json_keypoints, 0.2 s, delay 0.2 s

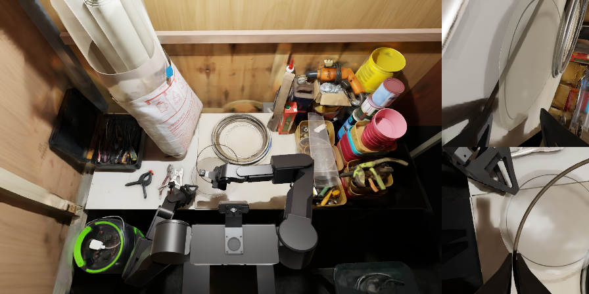R 313 73 149, 6 36 -93, 99 -15 1, 5. L 313 179 34, 55 -62 -55, 42 -37 83, 49. Camera -99 32 1330, 46 1 -89, 0 -100 -1
{"right": {"points": [305.2, 28.9, 260.3, 300.7, 74.3, 148.6, 325.1, 70.7, 148.9]}, "left": {"points": [246.1, 253.7, 99.8, 327.0, 166.3, 62.2, 298.4, 191.6, 5.0]}}

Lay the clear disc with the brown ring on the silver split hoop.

{"right": {"points": [305.2, 28.8, 260.2, 303.0, 74.0, 148.7, 322.8, 71.1, 148.9]}, "left": {"points": [257.7, 246.7, 99.0, 339.3, 159.4, 62.1, 310.1, 185.2, 3.6]}}
